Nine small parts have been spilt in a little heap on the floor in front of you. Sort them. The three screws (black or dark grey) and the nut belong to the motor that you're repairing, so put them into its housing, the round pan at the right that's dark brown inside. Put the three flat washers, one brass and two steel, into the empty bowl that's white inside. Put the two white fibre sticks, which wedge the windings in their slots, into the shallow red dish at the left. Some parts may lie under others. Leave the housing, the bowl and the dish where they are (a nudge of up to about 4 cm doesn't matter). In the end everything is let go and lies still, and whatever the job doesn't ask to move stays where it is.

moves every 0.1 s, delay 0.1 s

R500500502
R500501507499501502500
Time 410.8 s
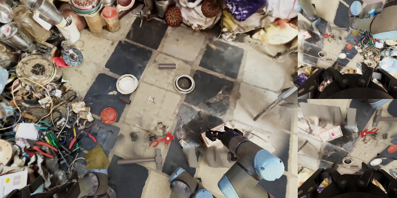C572 R582684271496589546400499492088 L437609232494588546401499489087

R500503515497503503500
R501505523496504505500
R499508532494506506500
R497511540493507507500
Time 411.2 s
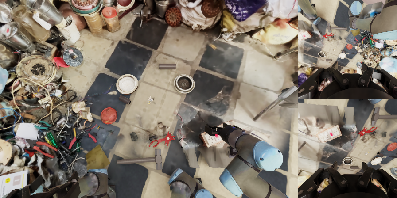C572 R582686278493591542400493497088 L437609232494588546401499489087

R492517548492508507500
R487523554491509507500
R480531560490510507500
R472538565489511506500
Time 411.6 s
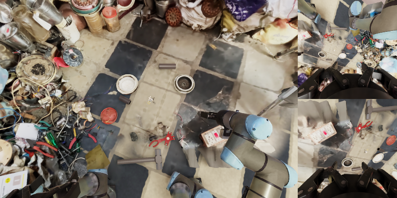C572 R577694297489594532402485510088 L437609232494588546401499489087

R464547567488511505500
R455555568488512503500
R446563565488512502500
R437570561489512500500
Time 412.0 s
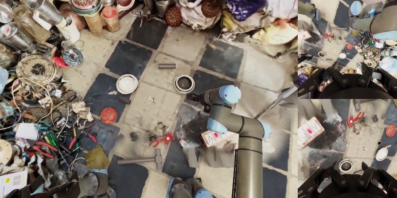C572 R562713321488597520405483526088 L437609232494588546401499489087

R431575553489512499500
R426579546490511498500
R424582536491511497500
R425581528493510497500
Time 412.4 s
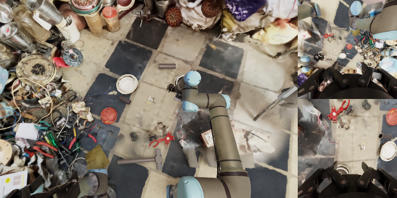C572 R536741338492599508410489541088 L437609232494588546401499489087

R429578518494510496500
R435572512495508496500
R442564505496507496500
R453553502497506497500
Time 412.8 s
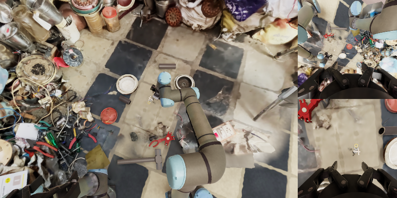C572 R512768343498600502414497552088 L437609232494588546401499489087

R465540499498505497500
R478525500499503498500
R490511500
R497503501
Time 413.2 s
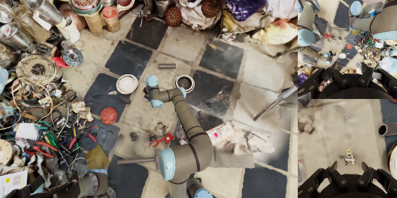C572 R503778342500600500417500556088 L437609232494588546401499489087

hold
hold
hold
R497503496500499500460
R495505491500498500460
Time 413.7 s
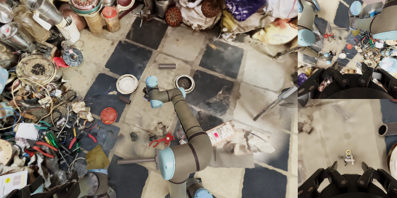C572 R502778342500600500417500555087 L437609232494588546401499489087

R493507487500498500460
R494505488500498500462
R494504490500498500478
R495503491500498500485
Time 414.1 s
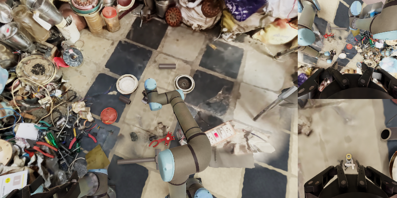C572 R500781338500600500415500553035 L437609232494588546401499489087

R496502492
R496502492
R497501493
R496501493500499500500
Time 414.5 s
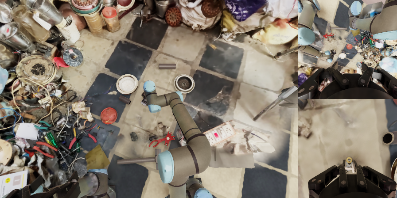C572 R499783335500600500415500552032 L437609232494588546401499489087

R497501494
R497501495
R498500496
R498500496500499500500
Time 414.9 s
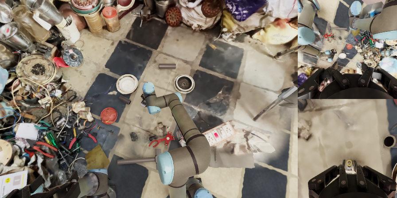C572 R498784333500600500414501552032 L437609232494588546401499489087

R498500497
R499500498
R500501499
R500502499
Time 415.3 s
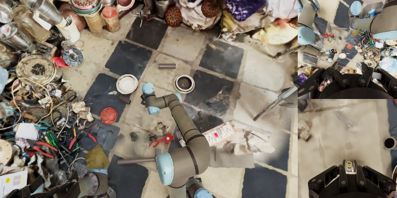C572 R497784332500600499414501551032 L437609232494588546401499489087

R500502500
R500503500
R501504499
R501504499
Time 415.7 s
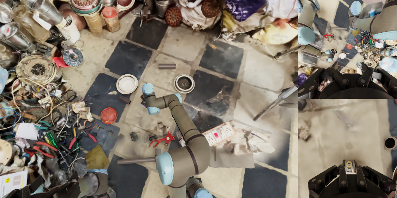C572 R497785333500600500414500551032 L437609232494588546401499489087

R501504499
R500504500
R500504500
R500504499
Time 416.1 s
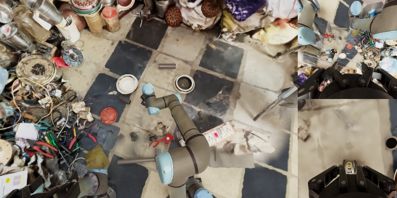C572 R497786333500600500414501551032 L437609232494588546401499489087

R500503500
R501503499
R501503499
hold
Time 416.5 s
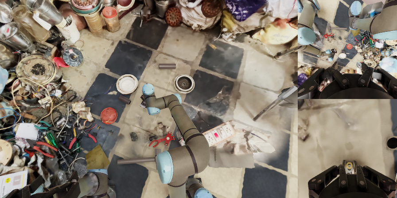C572 R497787332500600500414501551032 L437609232494588546401499489087

hold
hold
hold
R500501500
R500502500
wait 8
R500500500
R500498500
R500498499
hold
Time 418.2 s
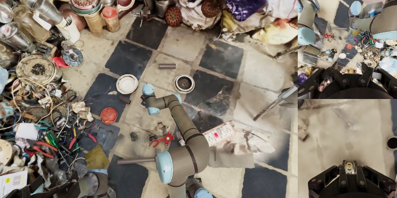C572 R497787332500600500414501551032 L437609232494588546401499489087

hold
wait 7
R500500500500500500489
R500500500500500500489
R500500500500500500490
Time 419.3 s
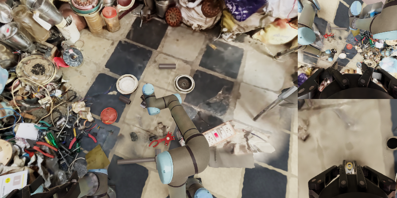C572 R497787332500600500414501551023 L437609232494588546401499489087

hold
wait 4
R500493500
R500486500
R493474507
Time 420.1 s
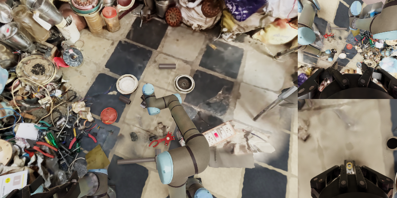C572 R497785332501600499414501551023 L437609232494588546401499489087

R486468514
R480463519
R480466518
R487480511
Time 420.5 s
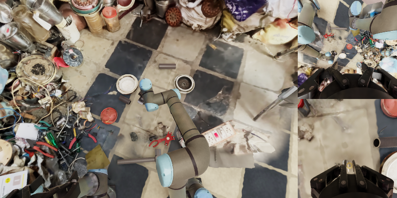C572 R491772337500600500414501551023 L437609232494588546401499489087

R494493505
R500502500
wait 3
R497501505501499500500
R489500515502498501500
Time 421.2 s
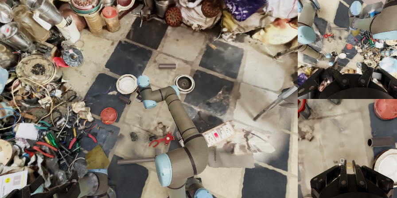C572 R490770339500600500414501551023 L437609232494588546401499489087

R477498530504496502500
R466497543505494503500
R458498550506493503500
R452499552506492503500
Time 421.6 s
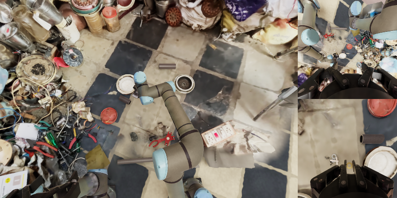C572 R479769352497600506411495545023 L437609232494588546401499489087

R449501550507492503500
R449502545507491503500
R453503538507492503500
R460503530506493503500
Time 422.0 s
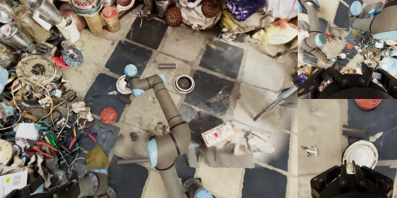C572 R461769369492599514407488535023 L437609232494588546401499489087

R469504521504495502500
R480503512502496502500
R491501505
R498501500
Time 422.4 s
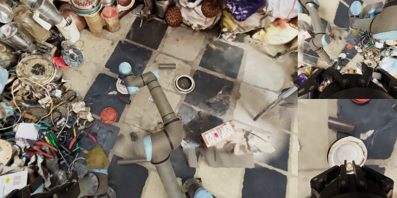C572 R452770375489598517406484530023 L437609232494588546401499489087

hold
hold
hold
hold
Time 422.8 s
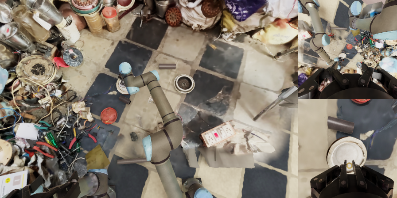C572 R452770375489598517406484529023 L437609232494588546401499489087

R500507502502500500500
R499523504504500502500
R500537504506500503500
R500533502505500503500
R502517501503500502500
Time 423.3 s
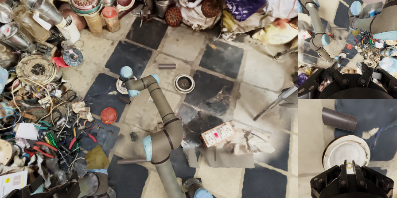C572 R452781376486596523406480528023 L437609232494588546401499489087

R500503501
R500498500
R500497500
hold
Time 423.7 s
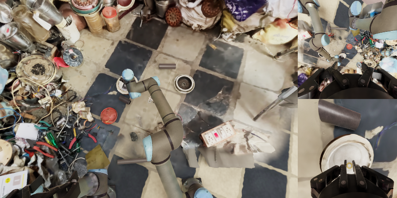C572 R452782376485596523406479528023 L437609232494588546401499489087

hold
hold
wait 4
R500500500500500500510
R500500500500500500510
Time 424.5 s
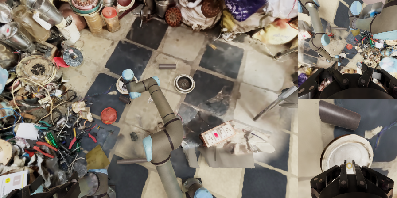C572 R452781376485596524406479528023 L437609232494588546401499489087

R500498500500500500510
R500496500
R500483500
R500471501
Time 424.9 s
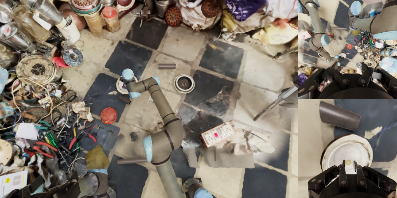C572 R453780375485596523406479528033 L437609232494588546401499489087

R510466494
R521471487
R529474481
R529474481
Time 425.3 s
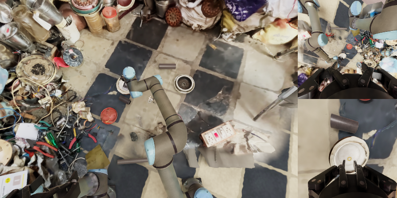C572 R458769372485596523406479528033 L437609232494588546401499489087

R518484488
R508493495
hold
R499502500
